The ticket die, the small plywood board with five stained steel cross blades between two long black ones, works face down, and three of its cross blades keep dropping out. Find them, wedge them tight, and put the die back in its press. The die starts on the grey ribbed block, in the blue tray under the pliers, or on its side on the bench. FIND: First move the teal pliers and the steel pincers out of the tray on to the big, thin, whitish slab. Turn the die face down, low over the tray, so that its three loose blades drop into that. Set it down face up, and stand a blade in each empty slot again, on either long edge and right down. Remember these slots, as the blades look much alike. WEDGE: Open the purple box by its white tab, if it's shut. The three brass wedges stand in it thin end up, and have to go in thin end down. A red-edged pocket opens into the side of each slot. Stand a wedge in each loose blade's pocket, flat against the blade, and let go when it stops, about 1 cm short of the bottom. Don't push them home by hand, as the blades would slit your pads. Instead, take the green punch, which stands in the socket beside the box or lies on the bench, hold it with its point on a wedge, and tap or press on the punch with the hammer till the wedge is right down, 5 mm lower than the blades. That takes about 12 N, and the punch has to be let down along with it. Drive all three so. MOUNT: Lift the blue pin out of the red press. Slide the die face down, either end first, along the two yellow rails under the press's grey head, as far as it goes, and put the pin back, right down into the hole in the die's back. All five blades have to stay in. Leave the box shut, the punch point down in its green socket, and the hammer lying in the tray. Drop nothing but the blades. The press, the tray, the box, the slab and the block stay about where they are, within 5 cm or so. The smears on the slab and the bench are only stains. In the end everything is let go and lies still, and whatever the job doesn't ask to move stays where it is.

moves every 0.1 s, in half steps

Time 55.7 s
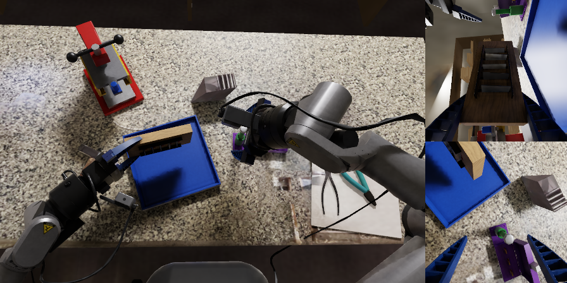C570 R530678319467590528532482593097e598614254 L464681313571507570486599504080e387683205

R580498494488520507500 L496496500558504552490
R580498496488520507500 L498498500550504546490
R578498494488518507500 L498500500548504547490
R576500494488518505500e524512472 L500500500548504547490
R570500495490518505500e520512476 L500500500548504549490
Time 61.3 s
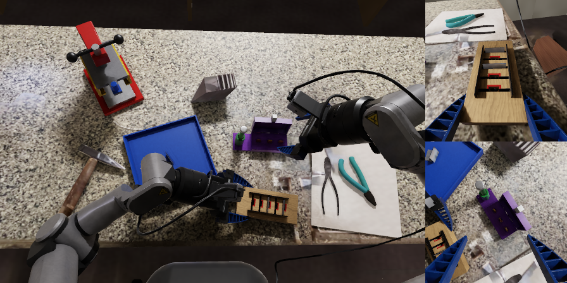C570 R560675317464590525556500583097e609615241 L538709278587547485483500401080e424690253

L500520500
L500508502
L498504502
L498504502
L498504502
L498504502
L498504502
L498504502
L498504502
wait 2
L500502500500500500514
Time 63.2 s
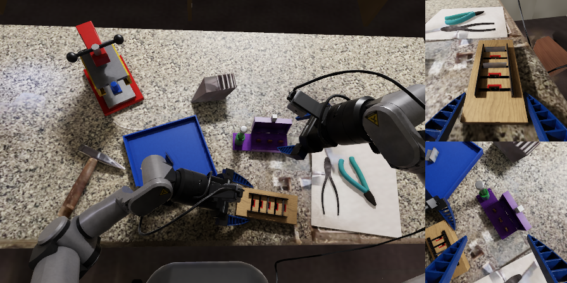C570 R560675317464590525556500583097e609615241 L538710278587547486484499401091e424691252

L492460501
L467448516502492502500
L444448530504482506500
L419468550505470508500
L406486557505464508500
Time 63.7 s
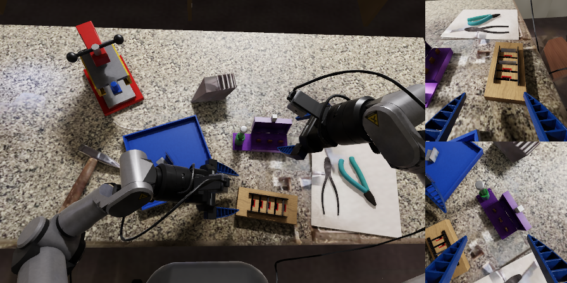C570 R560675317464590525556500583097e609615241 L525700286586550500500500400091e415687251

L398500562503460510500
L398498560503460508500
L398500558502460504500e448500448
L396502558500460504500e454502445
L398504554496460502500
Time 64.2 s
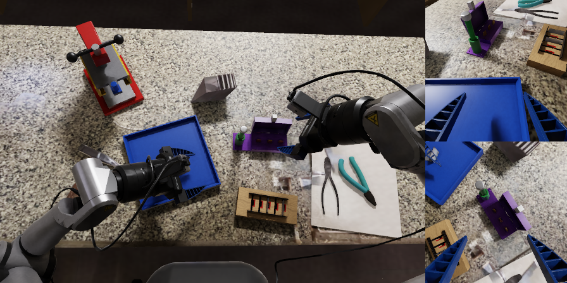C570 R560675317464590525556500583097e609615241 L499700301578555531536502407091e400686240

L400502553496460500500
L417502544498468500500
L430502535498474500500
L454502523498482500500
L471502514500488500500
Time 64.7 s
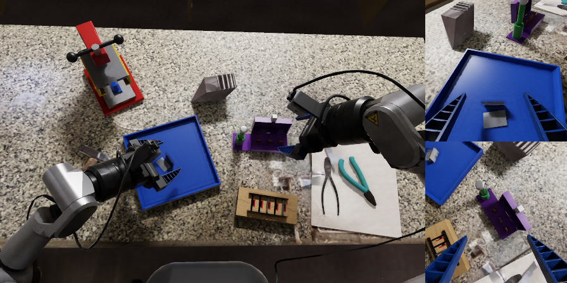C570 R560675317464590525556500583097e609615241 L482700311568556547557500418091e394685232

L488500505
L496500500
hold
hold
L504510500496502504460
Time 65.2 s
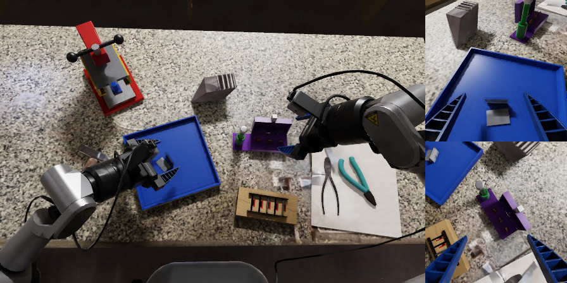C570 R560675317464590525556500583097e609615241 L481701311567556548558500419085e394685232

L506522500493504509460
L504522500494504506468
L502516500498502502487
L502510498
L502506498
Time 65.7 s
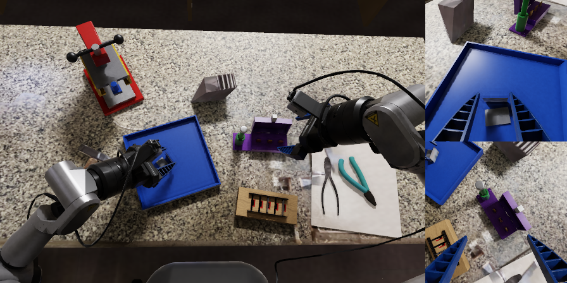C570 R560675317464590525556500583097e609615241 L481704311566560546557500418047e394685234

hold
hold
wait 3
L500502500500500500486
L500502500500500500486
L500502500500500500492
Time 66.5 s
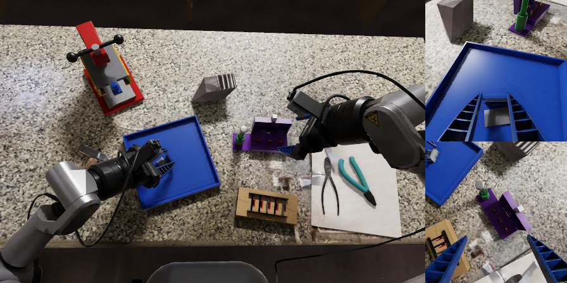C570 R560675317464590525556500583097e609615241 L482704311566559546557500418039e394685234

L500502500500500500495
L500502500500500500495
L500502500500500500495
L500486500500500500505
L498470500
L500464500
L500468502
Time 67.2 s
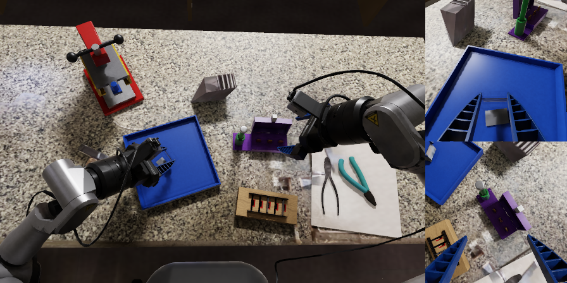C570 R560675317464590525556500583097e609615241 L482700311566560545557499418039e394683235

L500482500
L500490502
L500496500
L500496500
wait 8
L519498491500508502500
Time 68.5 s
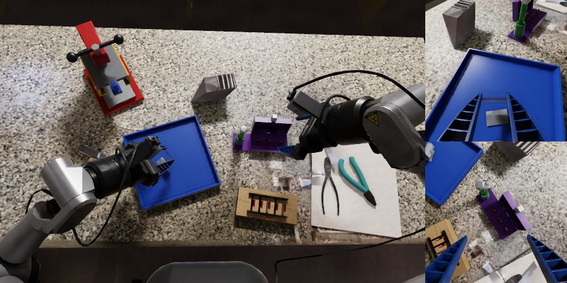C570 R560675317464590525556500583097e609615241 L482698311566560545556500417039e394683237

L537496481500516502500
L570494467498528502500
L589494457498534502500
L605490450498540500500
L606492448498540500500
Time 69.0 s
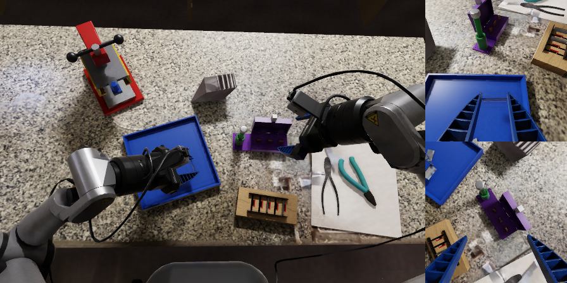C570 R560675317464590525556500583097e609615241 L502696301575561525532500405039e403682248

L609492450498538500500
L610492448500536500500
L610492448500534498500e568486555
L608494446500532498500e570484549
L606496448500526498500
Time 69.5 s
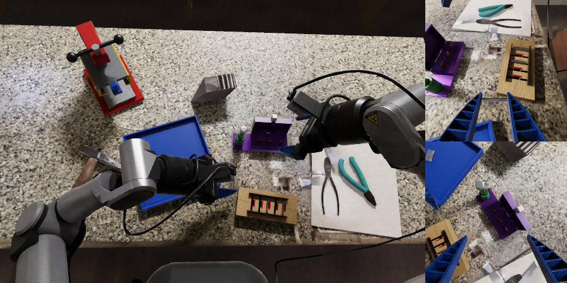C570 R560675317464590525556500583097e609615241 L529694288580560501502499400039e420680261

L610496446500524494500
L607496450502522494500
L603498450502518494500
L585504460502516494500
L568512467500514496500
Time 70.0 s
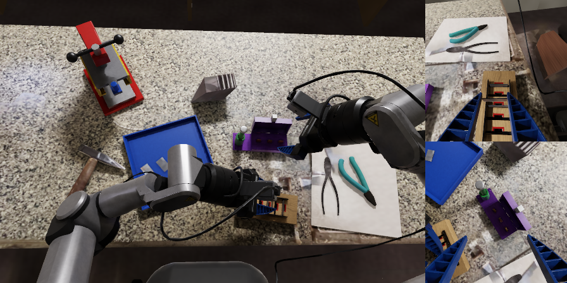C570 R560675317464590525556500583097e609615241 L553694277582556488485500401039e438680265

L535520483
L513524491e498494504
L502518500e488492505
L498510500
hold
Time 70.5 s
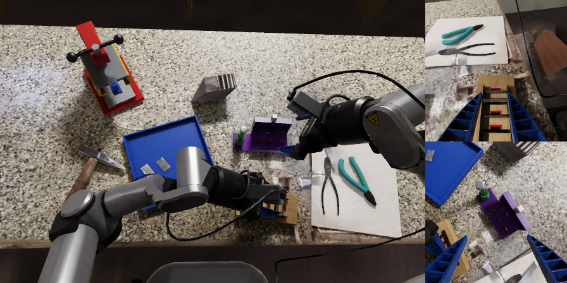C570 R560675317464590525556500583097e609615241 L556697275582555486484500401039e440679266

hold
L500506498
L500510498
L500512500
L500510500
L500510502e490490507
L500512500e489488509
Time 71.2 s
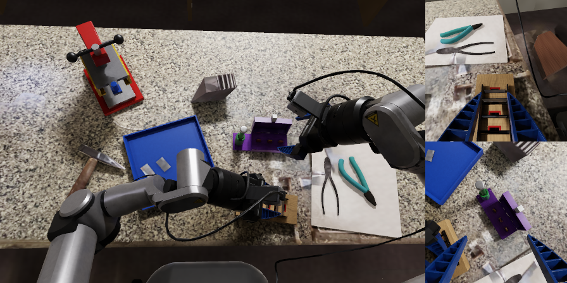C570 R560675317464590525556500583097e609615241 L556699275582555486483500401039e439679266

L498514502
L498510500
L500510500
L500512500
L500512500
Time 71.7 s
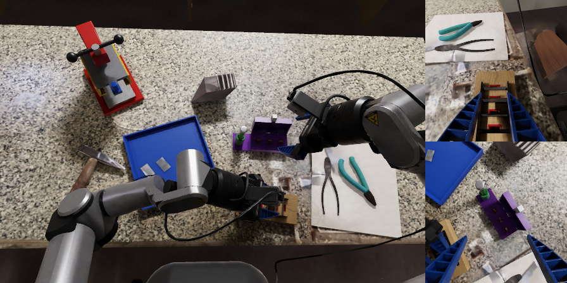C570 R560675317464590525556500583097e609615241 L556701275582555486483500401039e438679266

L500508500e496494504
L500504500e496492504
hold
hold
hold
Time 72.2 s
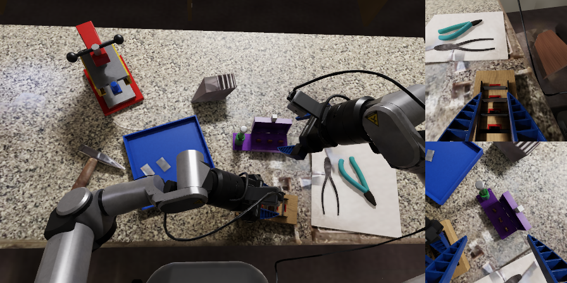C570 R560675317464590525556500583097e609615241 L556702275582555486483500401039e438678267

L500502500500500500514
L500502500500500500508
hold
hold
hold
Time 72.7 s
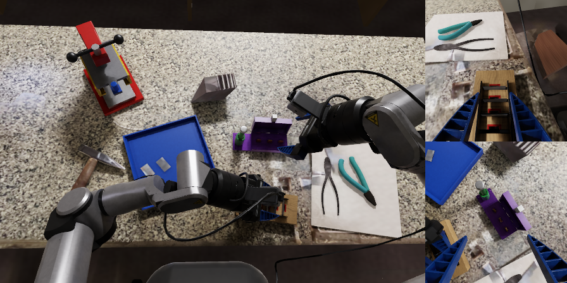C570 R560675317464590525556500583097e609615241 L556702275582555486483500401047e437678267

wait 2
L494480502
L486458503
L466458506519516507500
L449476510537532513500
L439490515547540517500
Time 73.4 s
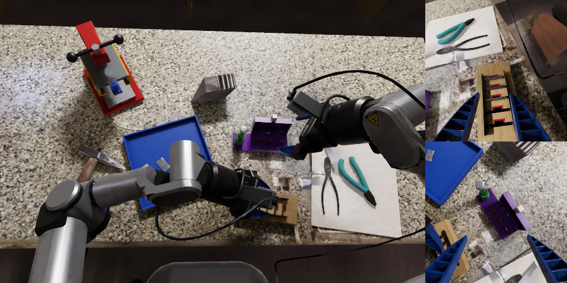C570 R560675317464590525556500583097e609615241 L549697276577561484472511405047e435672270

L437498515549544516500
L437502513549544518500
L437504513549544518500
L437502511549546518500
L435504513549544518500
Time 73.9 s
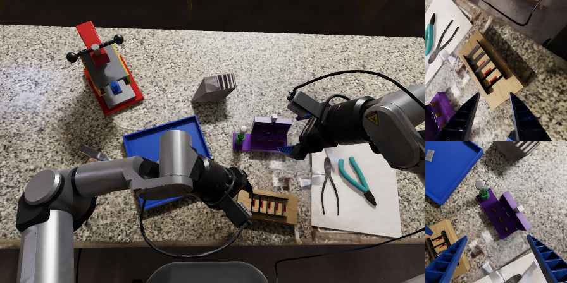C570 R560675317464590525556500583097e609615241 L531698279558581489431542441047e428659275

L435504513549544518500
L435506513549546518500e464436507
L431506519547548519500e458432503
L424506524548548521500
L418508530544550521500
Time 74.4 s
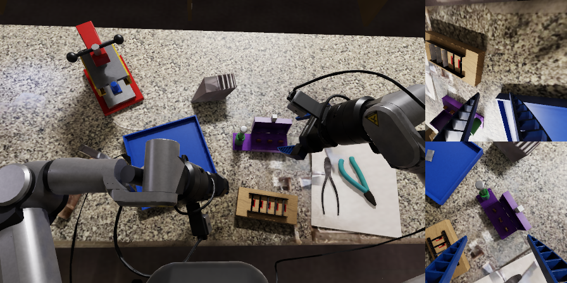C570 R560675317464590525556500583097e609615241 L513699284542591505409542497047e419646275

L416510536540554521500
L409512547534554522500e444458480
L403512551532554522500e442458474
L398514558530554524500
L400516557526554524500
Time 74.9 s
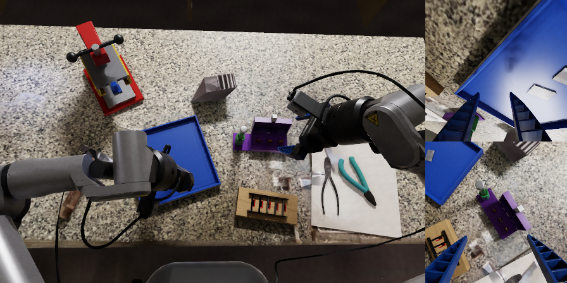C570 R560676317464590525556500583097e609615241 L492702295530594514416520550047e407639270

L411514551520544521500
L425512544517536517500
L450508528511526511500
L467506518507516508500e487482489
L487502509502506504500e496482494
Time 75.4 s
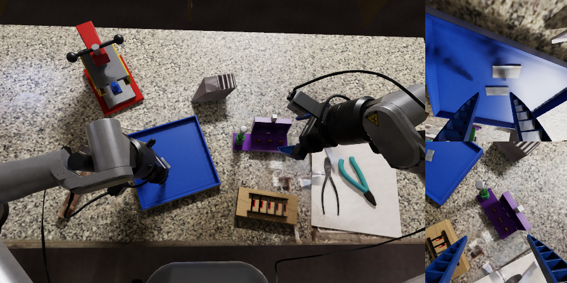C570 R560676317464590525556500583097e609615241 L475705305522596519434501575047e399636265

L494500504
hold
hold
hold
L502514500
L502528500
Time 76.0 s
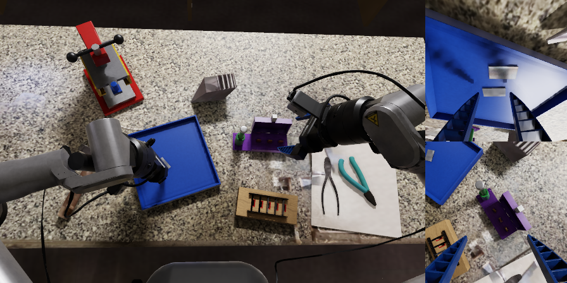C570 R560676317464590525556500583097e609615241 L475707305522596519434500575047e400635265

L500528496
L500520496
L502510498
L502504498
L500504498
L500504498
L500504498
L500504498
L500504498
L500504498
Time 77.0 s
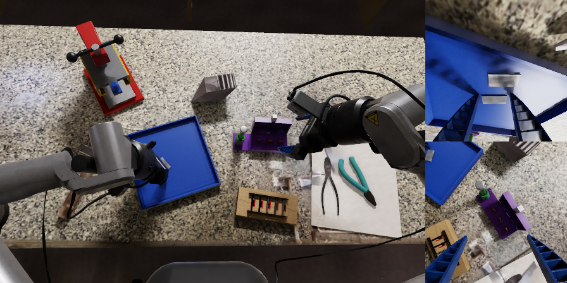C570 R560676317464590525556500583097e609615241 L475709305522596519434500575047e400637265

L500504498500502500486
L500504498500502500486
L498504498500500500492
L498504498500500500495
L498504498500500500495
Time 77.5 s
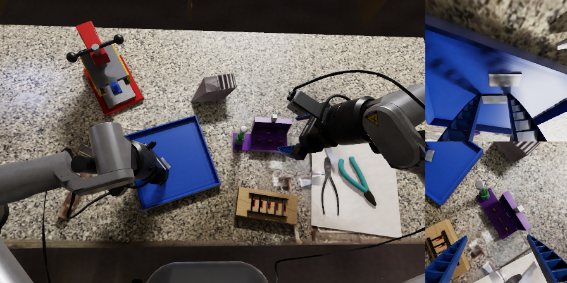C570 R560676317464590525556500583097e609615241 L475709305523595520434500575039e399637265

L498504498500500502495
L498488498500500502505
L496472498
L500468500
L500472502
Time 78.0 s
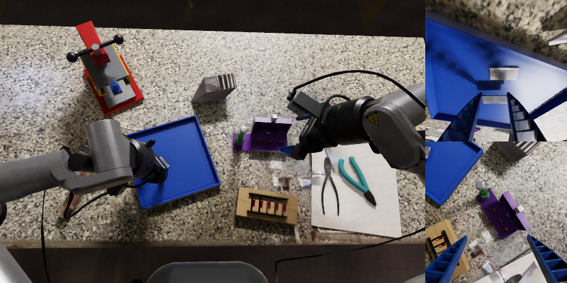C570 R560676317464590525556500583097e609615241 L475705305522596519434500575039e399635265

L500484500
L500492502
hold
hold
L513496491492492495500
L527496484481482491500
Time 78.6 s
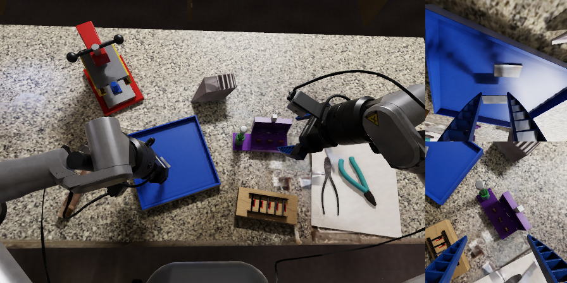C570 R560676317464590525556500583097e609615241 L476704304523596516431505572039e400635266

L548494472469470486500
L562490465463460483500
L569488461458456481500
L571488459454454479500
L571490461454454479500e523512512
